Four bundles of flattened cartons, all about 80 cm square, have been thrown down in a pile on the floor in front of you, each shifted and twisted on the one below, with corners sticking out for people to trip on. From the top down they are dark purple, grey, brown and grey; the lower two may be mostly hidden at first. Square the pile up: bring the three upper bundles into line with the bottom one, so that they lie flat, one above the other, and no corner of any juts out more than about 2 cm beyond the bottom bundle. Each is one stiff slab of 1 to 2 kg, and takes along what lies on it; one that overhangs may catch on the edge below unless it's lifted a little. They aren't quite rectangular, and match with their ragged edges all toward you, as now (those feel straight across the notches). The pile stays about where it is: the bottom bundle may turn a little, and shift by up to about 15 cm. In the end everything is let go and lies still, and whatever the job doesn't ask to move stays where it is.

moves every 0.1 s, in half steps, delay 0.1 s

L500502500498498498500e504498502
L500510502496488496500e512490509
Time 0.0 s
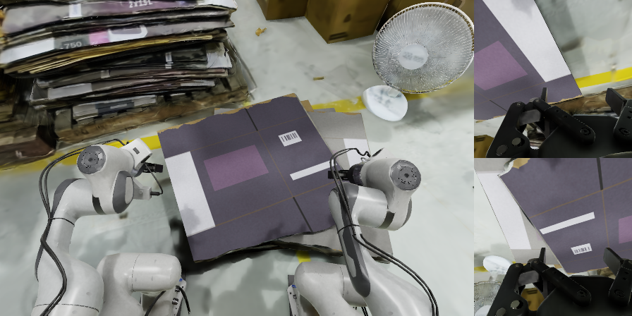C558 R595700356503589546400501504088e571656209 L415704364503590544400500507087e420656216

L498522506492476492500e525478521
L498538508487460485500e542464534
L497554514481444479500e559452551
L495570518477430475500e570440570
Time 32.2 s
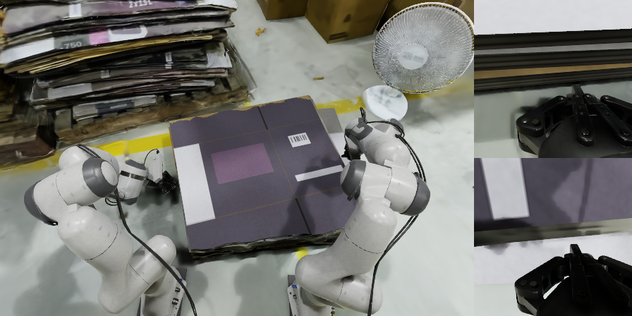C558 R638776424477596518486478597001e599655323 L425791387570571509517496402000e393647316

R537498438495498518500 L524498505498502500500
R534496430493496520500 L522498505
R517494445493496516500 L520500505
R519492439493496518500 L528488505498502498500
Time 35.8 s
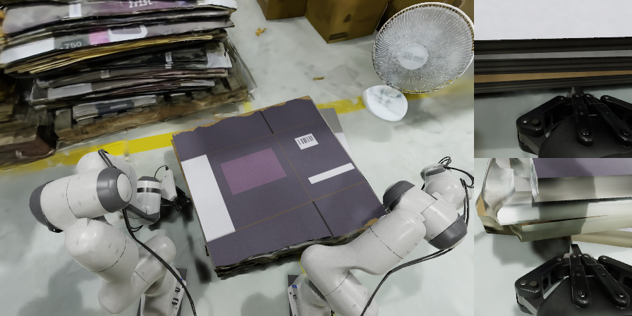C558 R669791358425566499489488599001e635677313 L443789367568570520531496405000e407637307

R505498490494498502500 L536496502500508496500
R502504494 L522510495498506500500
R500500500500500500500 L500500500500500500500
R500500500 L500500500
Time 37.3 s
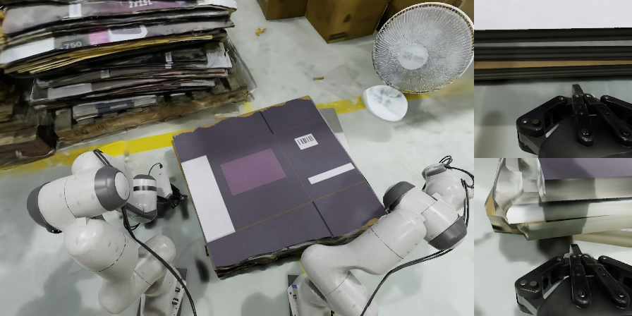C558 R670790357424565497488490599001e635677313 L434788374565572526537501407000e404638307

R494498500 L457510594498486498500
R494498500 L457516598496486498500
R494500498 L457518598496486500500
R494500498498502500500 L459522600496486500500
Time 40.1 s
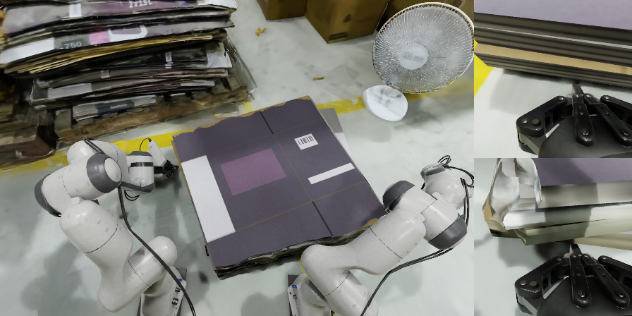C558 R669790357424565497488491599001e635676313 L419790414558572539555502416000e392651322

L500496498
L500496496
L500496496
L500496496
L500496496
L500496496
L500496496
L500496496
R490502493 L516494499
R479502489 L532494500
R473502487500500502500 L542492502502502498500
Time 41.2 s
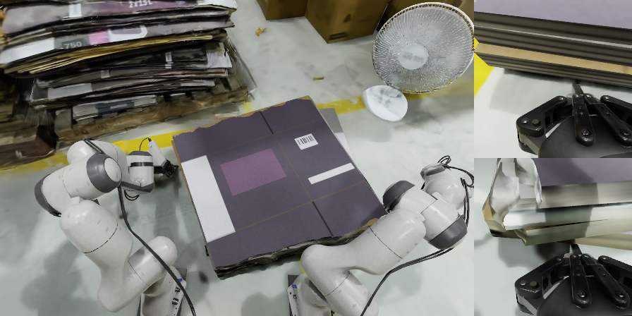C558 R668791357424565497489491599001e634675313 L420790415558572539554502416000e392651322

R471498486500498504500 L544490502502502496500
R474482495500498506500 L540478506502500494500
R480468501502498506500 L544462510505502490500
R482454507504500508500 L551448517507502488500
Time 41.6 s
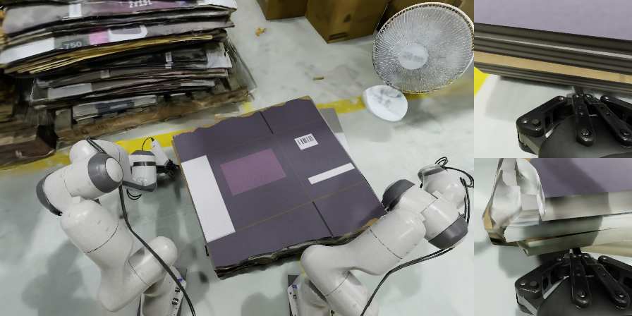C558 R665790356424565497489492599001e633674313 L422790415558572539554502416000e393651322

R475440511503500510500 L559434521509504486500
R471426515505500512500 L565418525509504484500
R467410518505500514500 L573404530511504483500
R468406508505502514500 L578398538511508483500
R468400498505504514500 L586392547511510483500
R466402496505504516500 L584394546511508483500
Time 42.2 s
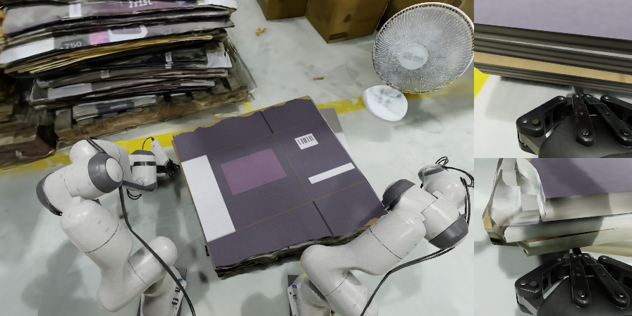C558 R665789356424565498490491599001e633673312 L423789415558572539553503416000e394651322

R467406482505506516500 L591396559509512482500
R465412484503506516500 L587402555509512482500
R467414472503508516500 L595402565507514482500
R467416474503506516500 L591408557507512480500
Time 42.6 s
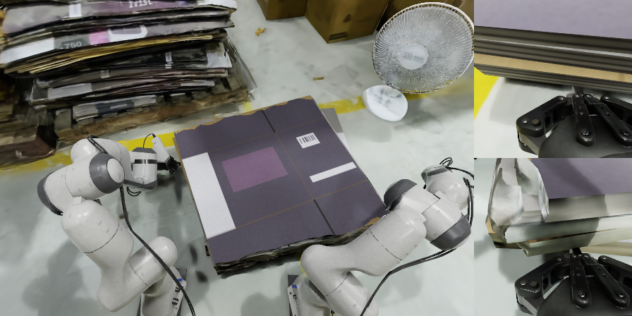C558 R666787354424565501493491599001e632670311 L424786419558572538552504415000e395650322

R468414470505506516500 L597408565507514480500
R466412468505508516500 L600408575507516480500
R463414476505504516500 L593412569507516478500
R461412478507506514500 L594414577505516478500
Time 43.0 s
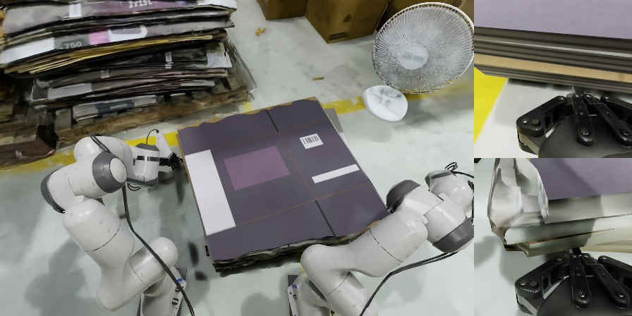C558 R666787349424565504498492600001e632668309 L428784423558573536548505413000e396651324

R461412478507506514500 L596416581505516478500
R459412478507506514500 L597418589505518478500
R459412486507504514500 L592418577505514476500
R459412486509506515500 L592418579503514476500
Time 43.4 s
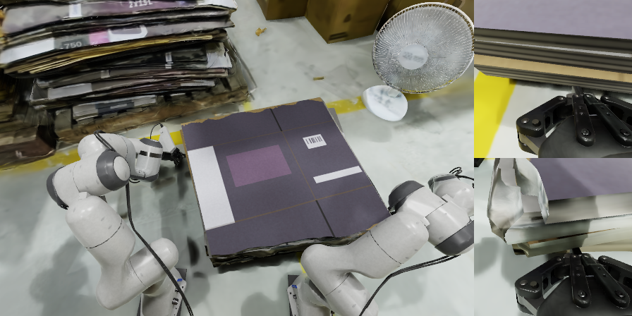C558 R666785346425565507502492600001e631665307 L431783430559573534545505411000e397654327

R458412490509506515500 L592420581503516476500
R456412490509506515500 L594418587503518476500
R456412492509508515500 L595418593503518476500
R458414498509506515500 L588418579503514476500
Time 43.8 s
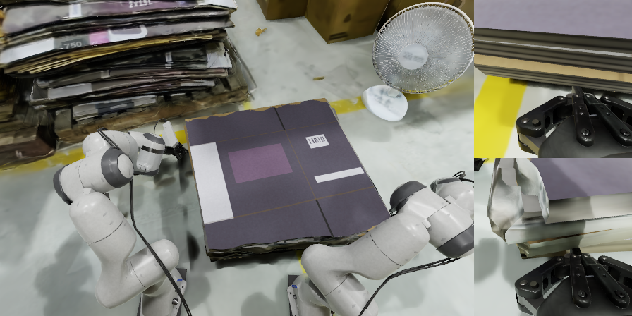C558 R665784343425565510506492599001e630663305 L434783437561573531541505409000e398657331

R458416500509506515500 L588420579503514478500
R458418502509506515500 L586418579503514478500
R456420504509506513500 L588418585503514478500
R456420506509506513500 L587416589501514478500
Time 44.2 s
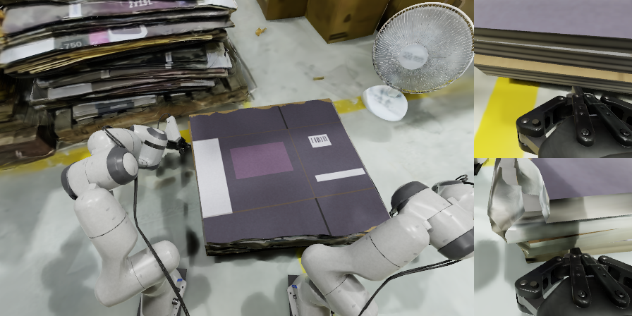C558 R664784341425565513510492599001e629660304 L436783445562573529537505407000e399662336

R456420508509508513500 L587416589501514478500
R457420510509506513500 L584418581501514478500
R459420512509506513500 L578418570501512478500
R463424514509502513500 L573426554501510478500
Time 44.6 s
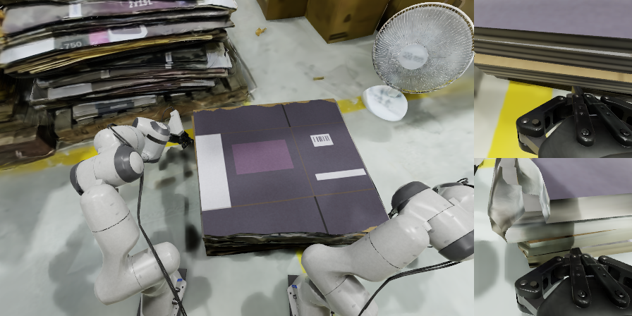C558 R662784340426566516513491599001e628658303 L439782453563573527534505406000e400667340

R467426516509502515500 L568434540501508478500
R469436516509500515500 L565442529501508478500
R471444517509500515500 L565446525501508478500
R477458513507498510500 L557458517501508482500
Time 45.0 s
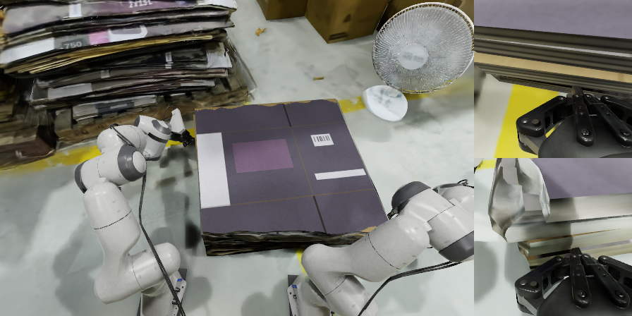C558 R662784339426566517515491599001e628658302 L440785455564572526534504406000e400670342

R481472509506498508500 L552468511501508484500
R486482505504496506500 L534480508501506490500
R486490501504496508500 L516488507500504494500
R482486501504494508500 L495482510502504494500
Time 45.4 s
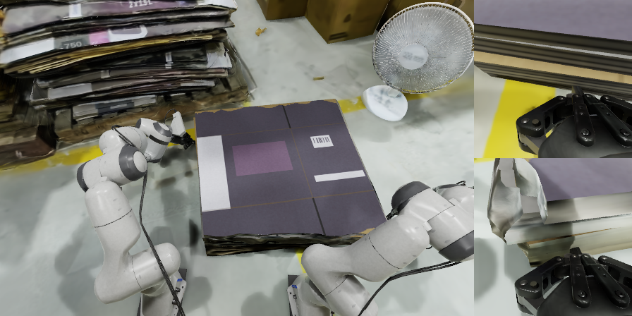C558 R663787339428567517515492598001e628658302 L440789454564572524534502406000e400672343

R484490501504494508500 L478484509502502496500
R498492500504494506500 L462476506
R512492499504494504500 L452470501
R526490501504494506500 L448450493500504496540
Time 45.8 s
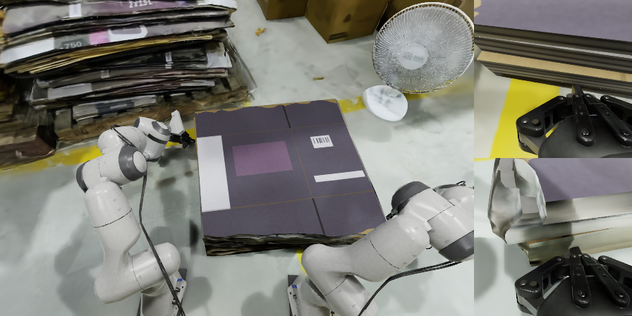C558 R664788339429568517516492598001e628659302 L437786456564572526534503406000e399671343

R536482506504494508500 L449434487498504496540
R538484508504494508500 L461440486498504498540
R552484507502494506500 L469432484498504498540
R558482505500496506500 L475428481496502498540
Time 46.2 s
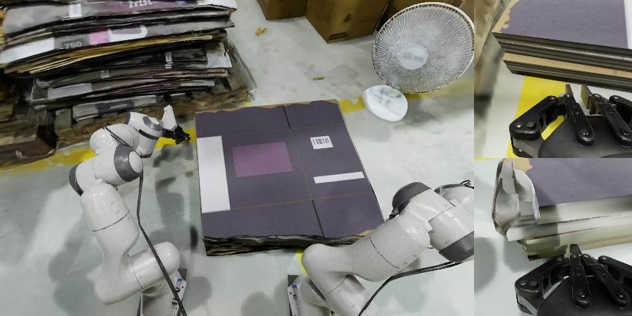C558 R667785340429568518515490598001e629660302 L430776457565571526534504406029e398667339

R562480503500496506500 L477428479496502498540
R562440503498496506540 L475414475496502498540
R558402501498496508540 L475402473494502500540
R544416498496494506540 L480430471494502500531
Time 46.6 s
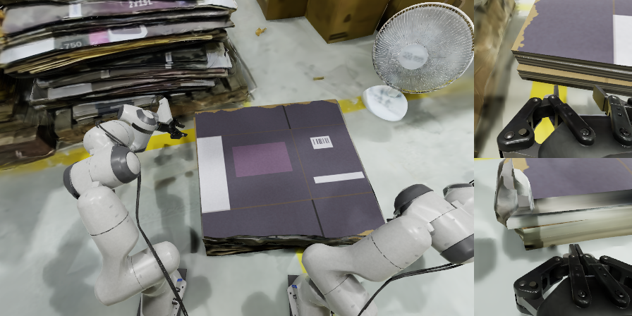C558 R674778342428567520516488598013e631661301 L428763457565571527534505406065e399661336

R528444493496494504540 L485460473494502500522
R515474491494494504540 L491492474494502500513
R505492488494494506540 L495512476494502498505
R503498486494494506540 L495518478494502498500
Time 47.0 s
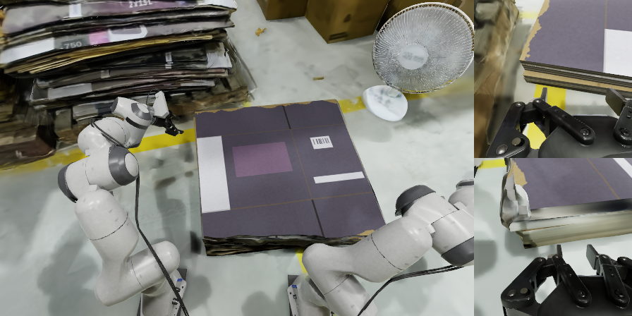C558 R678771343428567520516487598052e631660300 L427756456565571527534504406087e399657332

R503498488494494506536 L495516482
R506500492496496504526 L495510486
R508502496498498502516 L496504494
R506504500498498502507
